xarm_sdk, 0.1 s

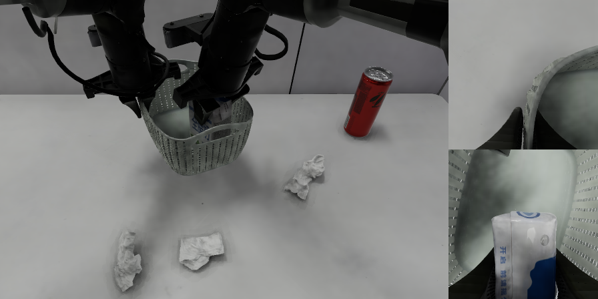R 411 27 160, 25 24 -94, 66 -75 -2, 32. L 453 149 132, 24 5 -97, 36 -93 4, 5. Camera 25 3 448, 72 0 -70, 1 -100 1
right.set_servo_cartesian([410.9, 27.1, 160.0, -178.9, -20.1, 41.0])
right.set_gripper_position(270)
left.set_servo_cartesian([452.7, 149.1, 132.0, 177.7, -14.2, 21.8])
left.set_gripper_position(40)

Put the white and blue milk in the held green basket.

right.set_servo_cartesian([416.7, 28.3, 158.8, -179.8, -20.8, 40.8])
right.set_gripper_position(225)
left.set_servo_cartesian([452.0, 146.2, 137.9, 176.8, -14.7, 21.3])
left.set_gripper_position(0)
